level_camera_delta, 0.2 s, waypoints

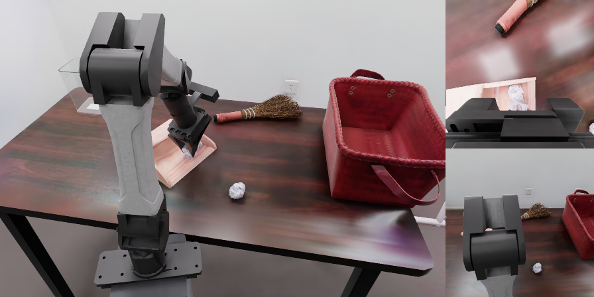R -97 525 661, 23 92 31, 82 -1 -57, 28. Camera 550, 0 62 79, 100 0 0

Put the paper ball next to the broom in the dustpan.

R500499502500500501522
